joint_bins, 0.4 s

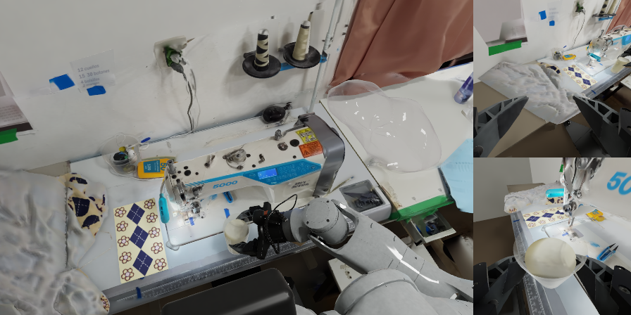R joints -109 -36 82 -125 27 25 33, 329 -96 90, 39 73 -56, 88 -47 0, 66. L joints 142 -44 -169 -99 -29 28 -82, 260 509 268, 71 -40 -59, -50 -86 -2, 79. Camera -2 9 892, 57 -18 -80, -31 -95 0

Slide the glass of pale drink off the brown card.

128 128 128 128 128 128 128 170 128 128 128 128 128 128 128 255
